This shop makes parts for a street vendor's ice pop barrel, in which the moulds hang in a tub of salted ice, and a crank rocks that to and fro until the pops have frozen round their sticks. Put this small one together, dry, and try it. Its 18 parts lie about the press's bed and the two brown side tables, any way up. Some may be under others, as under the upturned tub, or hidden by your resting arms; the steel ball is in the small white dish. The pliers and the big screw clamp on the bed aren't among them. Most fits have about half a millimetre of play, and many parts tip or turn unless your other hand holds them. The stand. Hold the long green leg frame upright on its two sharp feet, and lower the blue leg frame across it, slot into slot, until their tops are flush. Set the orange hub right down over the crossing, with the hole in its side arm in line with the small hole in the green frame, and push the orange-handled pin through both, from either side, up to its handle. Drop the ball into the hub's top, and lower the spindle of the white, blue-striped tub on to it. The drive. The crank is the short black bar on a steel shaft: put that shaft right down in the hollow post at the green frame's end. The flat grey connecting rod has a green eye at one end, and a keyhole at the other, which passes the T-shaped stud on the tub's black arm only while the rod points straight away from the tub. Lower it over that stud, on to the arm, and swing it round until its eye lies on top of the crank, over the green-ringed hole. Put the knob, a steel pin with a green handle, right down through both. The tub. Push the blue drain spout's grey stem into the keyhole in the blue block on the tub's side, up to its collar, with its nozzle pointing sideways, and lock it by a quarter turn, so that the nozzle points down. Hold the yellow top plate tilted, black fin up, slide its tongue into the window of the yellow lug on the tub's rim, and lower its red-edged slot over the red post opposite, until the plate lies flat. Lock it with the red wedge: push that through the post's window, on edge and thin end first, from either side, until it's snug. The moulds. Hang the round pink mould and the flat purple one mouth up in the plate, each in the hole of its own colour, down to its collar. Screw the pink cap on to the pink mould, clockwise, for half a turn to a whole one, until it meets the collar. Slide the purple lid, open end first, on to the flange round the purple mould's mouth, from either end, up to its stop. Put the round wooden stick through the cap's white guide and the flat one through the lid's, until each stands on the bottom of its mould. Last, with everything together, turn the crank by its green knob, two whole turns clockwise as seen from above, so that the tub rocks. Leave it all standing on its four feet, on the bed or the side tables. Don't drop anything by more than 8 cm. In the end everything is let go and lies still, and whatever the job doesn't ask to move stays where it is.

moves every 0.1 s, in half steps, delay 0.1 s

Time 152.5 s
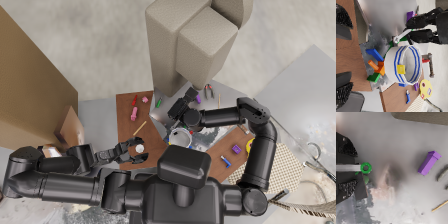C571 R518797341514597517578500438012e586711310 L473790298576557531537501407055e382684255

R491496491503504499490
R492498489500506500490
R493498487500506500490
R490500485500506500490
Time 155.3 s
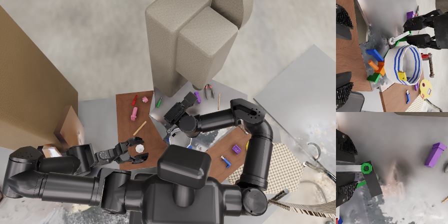C571 R516797336515597517572501431019e582712311 L473790298576557531537501407055e382684256

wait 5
R496464495 L504508525511522513500
R491430488500498500500 L511516551523544524500
R507438508511474506506 L512512577534554530495
R534470525520452509506 L514512578535554528495
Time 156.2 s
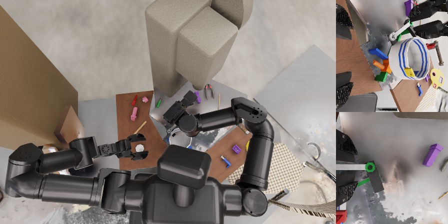C571 R515789336514597518575502434019e585708310 L473794303575563520516512402055e382689256

R557498525524442506510 L514510578533552527493
R558506516524438506508 L513512576533550527495
R562508507524438506511 L514510578533550527494
R561508501524438506508 L516512579531550526500
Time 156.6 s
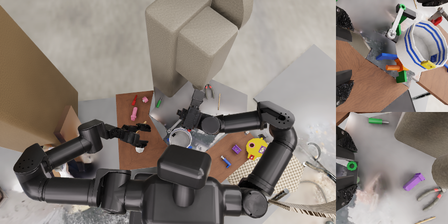C571 R524788342496592538595516472029e606702301 L475798315565576506472532409048e381711257

R560510490523436508511 L517508585532550525495
R561510484523438508508 L519508581534552525500
R565510474524440506512 L518512576533554527495
R559508466524438506509 L517514573530554528500
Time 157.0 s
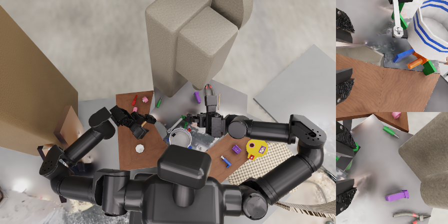C571 R535789341469583547595523522040e627699282 L477802330550587502434539436043e391739263

R560510458521438507511 L514514574530552528494
R559508455523440508508 L514514574530554528500
R561510447523442508508 L513516571530554528500
R559510439523442508505 L512516573529554530500
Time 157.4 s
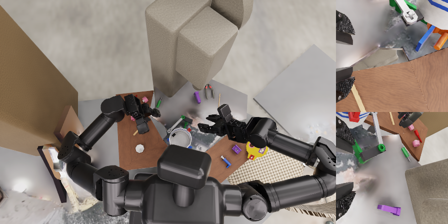C571 R546790332443571541572519567051e639702259 L480806344532594506409533475038e403746280

R556508431523442508500 L511516572531554531500
R553506424524440511500 L512514570531554531500
R554508413524440511500 L513514569529554530500
R558512406522440510500 L512514570529554530500
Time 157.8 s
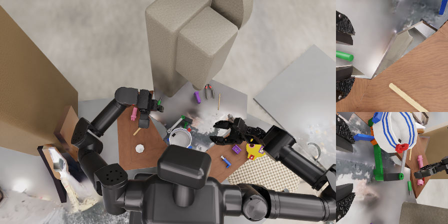C571 R557791317424561522532506594054e643709238 L482810357516597517402513518037e415744294

R535510444512468507500 L506506542517530519500
R515508485502494501500 L501500514506508506500
hold
hold
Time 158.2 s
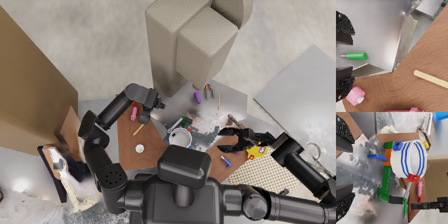C571 R563792308419558511513500599054e642711232 L483811365510596525407500536037e421741300

hold
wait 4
L503516504
L503530506497500501500
L502536505
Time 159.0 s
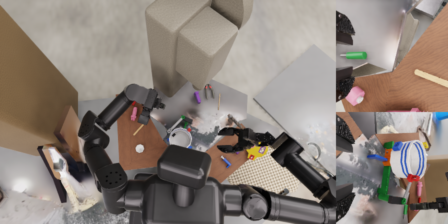C571 R563792308419558510513500599054e642711232 L483813365510596525407500536037e422742300

L501522503
L501516503
L503518504
L501520503
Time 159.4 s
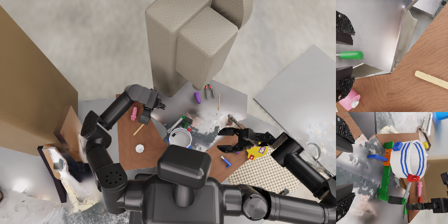C571 R563792308419558510513500599054e642711232 L483817366510597524407500536037e424742301

L501516503
L502510501
L502510501
L502512501
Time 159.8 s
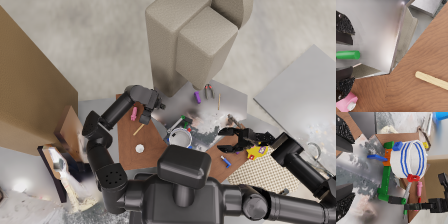C571 R563792308419558510513500599054e642711232 L484820367510597524407500536037e425743301

L502516501
L502512501
L501506498
hold
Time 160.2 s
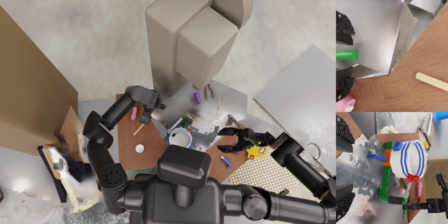C571 R563792308419558510513500599054e642711232 L484822367510597524407500536037e425743301

L500502500499500502463
L500500500500500500463
L500500500500500500472
L500500500500500500486
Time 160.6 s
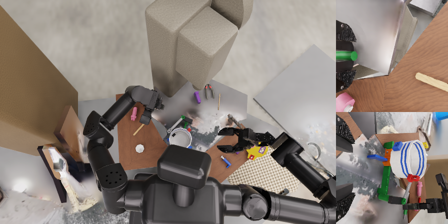C571 R563792308419558510513500599054e642711232 L484822367509597524407500536016e425743301

L500500500500500500486
L500500500500500500486
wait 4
L504470497495496497490
L507438495491492495490
L523432492476478485490
L534446480461464476490
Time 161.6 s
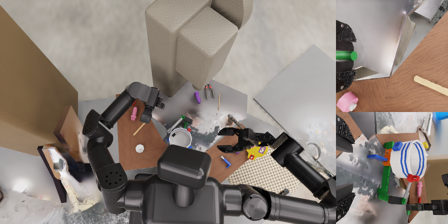C571 R563792308419558510513500599054e642711232 L485815365511598518405505531016e426741303

L539454476454456472490
L539456474451456473490
L538458473451456473490
L540458472453458474490
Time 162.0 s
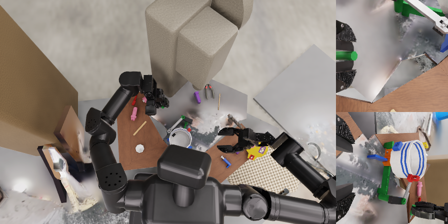C571 R563792308419558510513500599054e642711232 L494805359529595491404529496016e429739305

L539458471451458473490
L539460471451456473490
L537460470451456473490
L538458468452458471490
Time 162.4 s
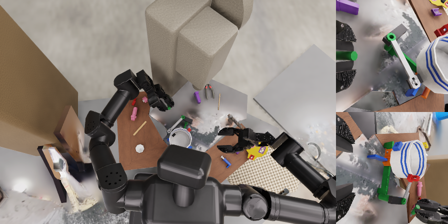C571 R563792308419558510513500599054e642711232 L502796354553580472419538455016e427742302

L538456468452456471490
L539456471452456471490e455520457
L538458468452458471490
L536460467451458473490
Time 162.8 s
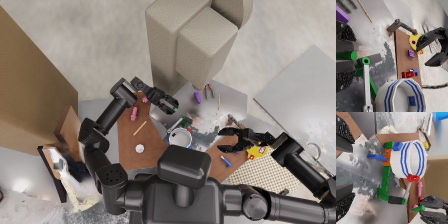C571 R563792308419558510513500599054e642711232 L511787348577555469447530421016e419747295

L538458468451458473490
L538456468453458474490
L525484475465470481490
L515514481477484487490
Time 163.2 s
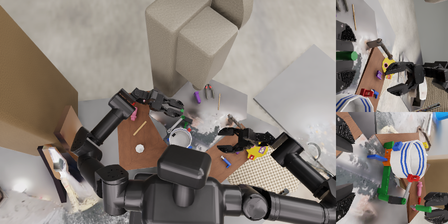C571 R563792308419558510513500599054e642711232 L519778343593531480477507403016e412751285

L506516494489492494490
L501504498
L498496504
hold
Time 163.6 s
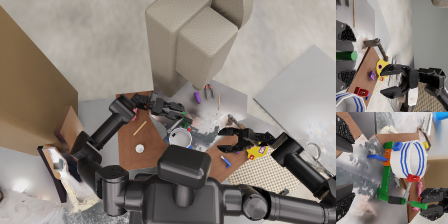C571 R563792308419558510513500599054e642711232 L520780341595526483483500402016e411753281

hold
L502498501
L504500500
L504502500
L505504498499498502490
L503504499
L499504497
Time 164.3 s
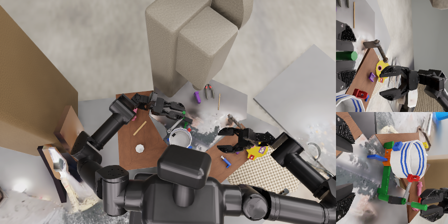C571 R563792308419558510513500599054e642711232 L521780341595526484484500401016e412754281

L499506497
L501508498
L500510500
L500508500
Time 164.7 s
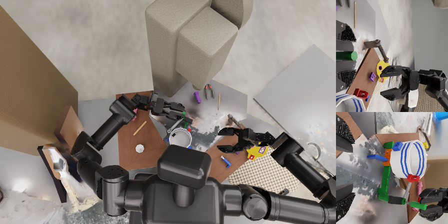C571 R563792308419558510513500599054e642711232 L521781341595526484484500401016e411754281

L501510498
L502514496
L502516496
L499516497
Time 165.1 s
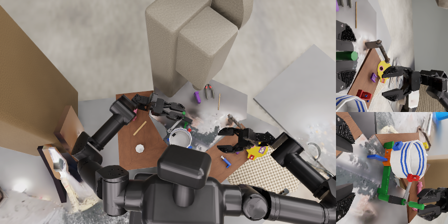C571 R563792308419558510513500599054e642711232 L521783341595526485484500401016e412754281

L501512498
L501512498
L501514498
L501512498
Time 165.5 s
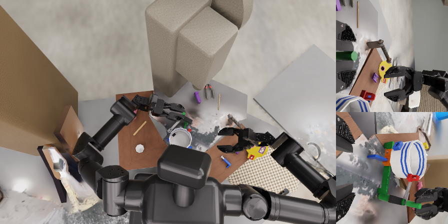C571 R563792308419558510513500599054e642711232 L521785341595526485484500401016e413755281

L502510496
L501508498
L499508497
L499504497
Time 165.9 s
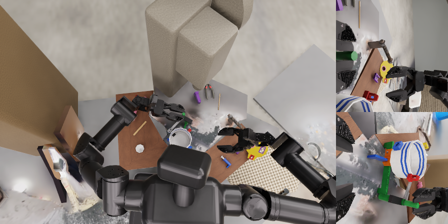C571 R563792308419558510513500599054e642711232 L521787341595526485484500401016e413755281

L502502496
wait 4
L501500498500500500517
L500500500500500500517
L500502500500500500515
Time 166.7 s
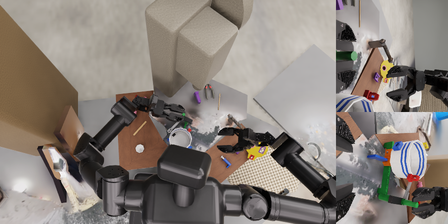C571 R563792308419558510513500599054e642711232 L521787341595526484484500401020e413756281

L499502502500500500507
hold
hold
hold
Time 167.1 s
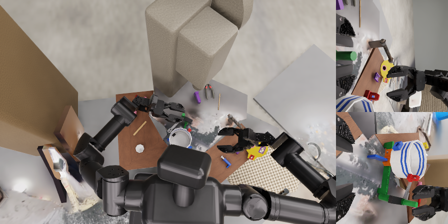C571 R563792308419558510513500599054e642711233 L521787341595526484484500401031e413755280

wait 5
R508508490515474494500 L466490504
R513516480527450488500 L431480510
R519522478532442483495 L404476488501492510508
R520522477530442482495 L399480456502488517508
R520520477529440484493 L398484428502488522515
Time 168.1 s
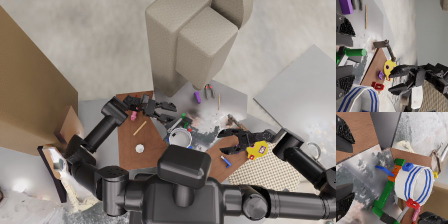C571 R565795304424564495478481596053e643709242 L507784339594530487486500401034e403748275

R520518479531440485495 L401488423503486524512
R520518481532440483494 L401488418502486526516
R517516482532442483495 L401488418500486525511
R515514485533440486494 L401488418500488525507
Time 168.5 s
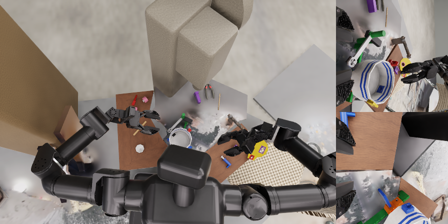C571 R569800298439576479437468571046e641707252 L487781325589545497497500400050e385724260

R515512485533440486495 L400490416499488527500
R515512485533440486494 L441498445498492517500e507354492
R511510481533440486495 L479504475496498507500e509442505
R509510480533440486494 L501504494
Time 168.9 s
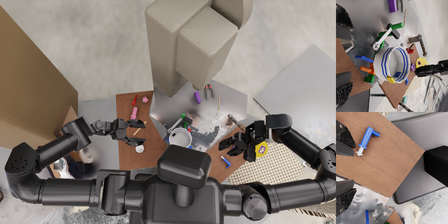C571 R574804294459588476410466528040e640704258 L472779313582557504504501400054e380692254

R506508481530438487500
R509510480530438487500e499488506
R509510480533438486500
R507510474530438487500
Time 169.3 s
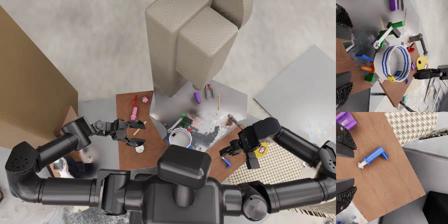C571 R578807291479597484405476479036e640703258 L472779313582557503503501400054e381691255

R506512472530438487500
R507512474530440487500
R506512469528440486500
R499506477516464493500
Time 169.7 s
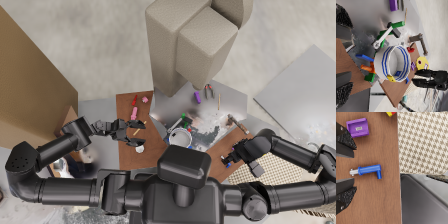C571 R581811287494600502422497437036e641704255 L472779313582557503503500400054e381691255

R491502479500488500500
R498500495
hold
hold
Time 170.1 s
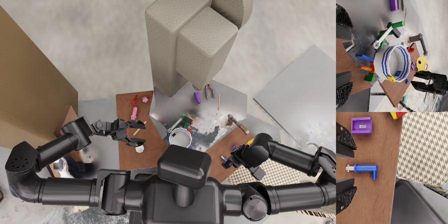C571 R581811285496600505429501429036e641705254 L472779313582557503503500400054e381691255

hold
R498518499
R497534501
R498536499
R501524498
R501518498498500499500
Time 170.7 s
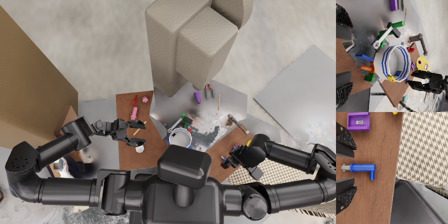C571 R580816285496600505430500429036e640705257 L472779313582557503503500400054e381691255

R500518500
R500518500
R502518501
R500516500
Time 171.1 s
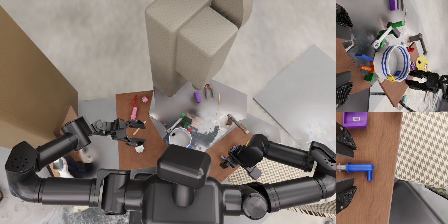C571 R580819285496600505430500429036e640706260 L472779313582557503503500400054e381691255

R500516500
R500516500
R503510499
R503504499
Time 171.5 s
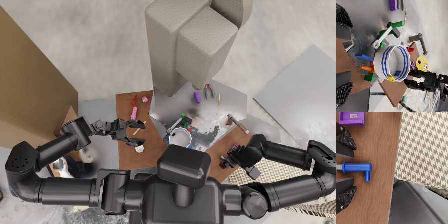C571 R580822285496600505430500429036e639706261 L472779313582557503503500400054e381691255

R502500501498500499465
R502500501498500499465
R501500503500500500473
R501500503500500500488
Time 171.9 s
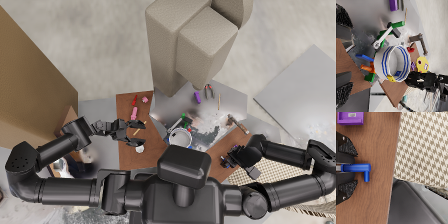C571 R580822285496600504430500429014e639706262 L472779313582557503503500400054e381691255

R501500503500500500488
R501500503500500500488
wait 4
R497472501
R493444501
R466442509
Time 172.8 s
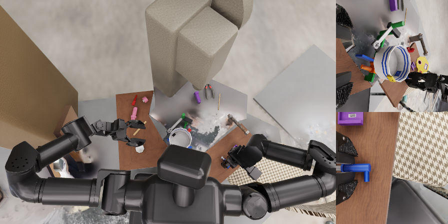C571 R580819284496600502430499429014e639705262 L472779313582557503503500400055e381691255

R443456512501500498490
R437464507
R437466507499500497490
R435466503
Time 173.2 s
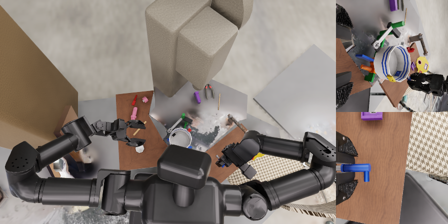C571 R570810284497600502429499430014e635702270 L472779313582557503503500400055e381691255

R433466506501498498490
R434466505499498497490
R434466505
R433466506501500498490
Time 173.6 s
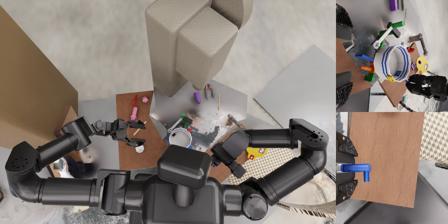C571 R556804284499600500429499430014e626698284 L472779313582557503503500400055e381691255

R434468505499500497490e438472559
R442470507
R454476509501500498490
R462480507
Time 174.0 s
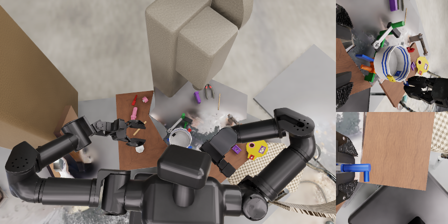C571 R544798284501600499428500430014e615694295 L472779313582557503503500400055e381691255

R471484507
R476490510
R479494514
R483494514
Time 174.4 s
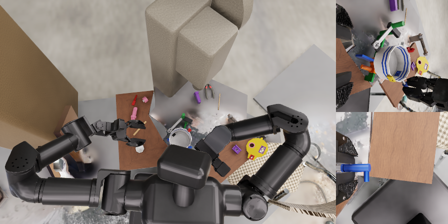C571 R539796285501600499428500430014e610692299 L472779313582557503503500400055e381691255

R485496510501502498490
R485496510
R485496510
R485496510
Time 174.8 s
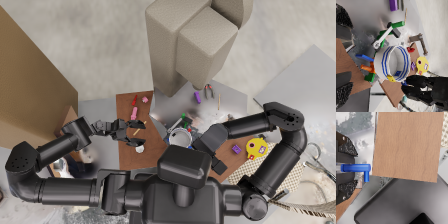C571 R536795287502600499428500431014e607691301 L472779313582557503503500400055e381691255

R490496506
R495498504
hold
hold
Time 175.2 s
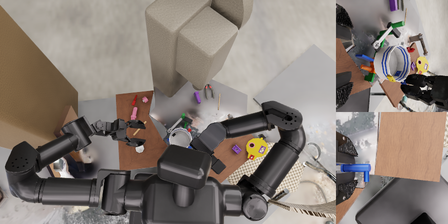C571 R535795288502600499428501431014e605691301 L472779313582557503503500400055e381691255

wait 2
R495500504
R493502508
R493500508
R494500503
R494500503
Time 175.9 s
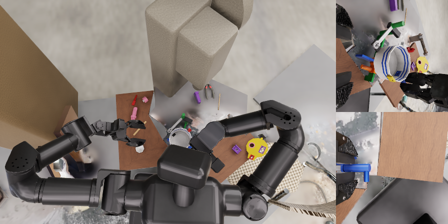C571 R534795290502600500428501431014e604691302 L472779313582557503503500400055e381691255

R494500503
R493502505
R492502507
R491500509
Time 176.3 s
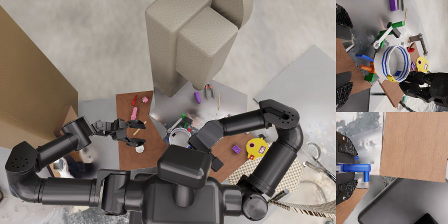C571 R532795291502600500428501431014e603691303 L472779313582557503503500400055e381691255

R491500509
R489500508
R492502507
R493502505
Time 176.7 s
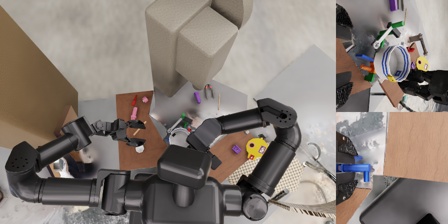C571 R530795293502600500428501431014e601691304 L472779313582557503503500400055e381691255

R494500503
hold
hold
hold
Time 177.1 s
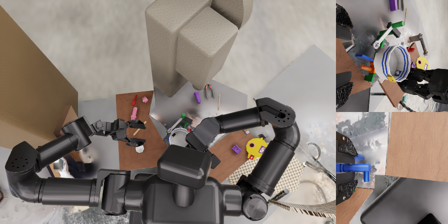C571 R529795294502600500428501431014e598691305 L472779313582557503503500400055e381691255

hold
R500500500509500487490
R500500500522500476490
R501500498527498472490
R504500497527498472490
R503500499527498472490
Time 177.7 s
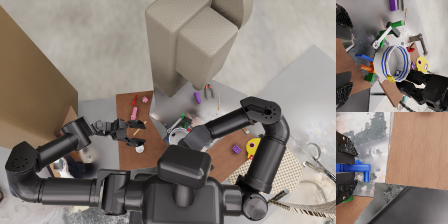C571 R529795294518597514430523433014e587690309 L472779313582557503503500400055e381691255

R501502498527498472490
R502502496516498484490e451528510
R500502496503498495490e493522505
hold
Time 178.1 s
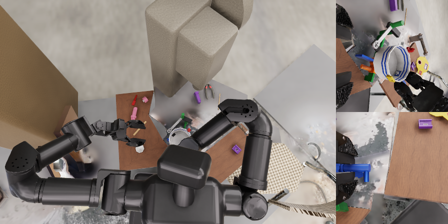C571 R530795294532590528436543437014e573692312 L472779313582557503503500400055e381691255

hold
hold
hold
R502500501500500500517
R502500501500500500517
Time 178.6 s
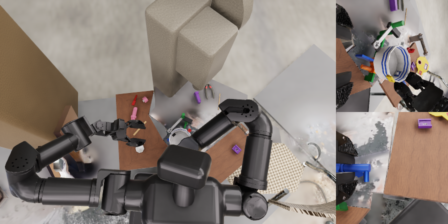C571 R530795294532590528436543436014e573693312 L472779313582557503503500400055e381691255

R500500500500500500515
R500500500500500500507
hold
hold
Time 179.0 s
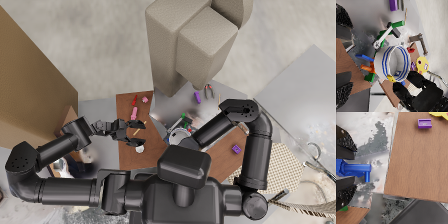C571 R530795294532590528436542436029e573693312 L472779313582557503503500400055e381691255

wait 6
R490472492
R480444482
R507452488489500517500
R541474495475498532500
